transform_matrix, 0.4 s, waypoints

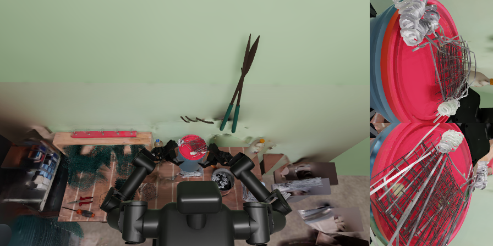R 440 -58 195, 34 75 -57, 91 -42 -1, 107. L 448 57 201, 26 -79 -56, -95 -31 1, 107. Camera -96 45 1479, 52 0 -86, 1 -100 1
right matrix: 0.251 0.906 0.341 0.440 0.512 -0.423 0.748 -0.058 0.822 -0.013 -0.570 0.195; gripper: 0.107
left matrix: 0.180 -0.949 0.257 0.448 -0.530 -0.314 -0.788 0.057 0.829 0.006 -0.560 0.201; gripper: 0.107

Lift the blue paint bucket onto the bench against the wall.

right matrix: 0.219 0.914 0.342 0.444 0.486 -0.406 0.774 -0.093 0.846 -0.004 -0.533 0.223
left matrix: 0.155 -0.957 0.245 0.450 -0.510 -0.290 -0.810 -0.002 0.846 0.000 -0.533 0.227
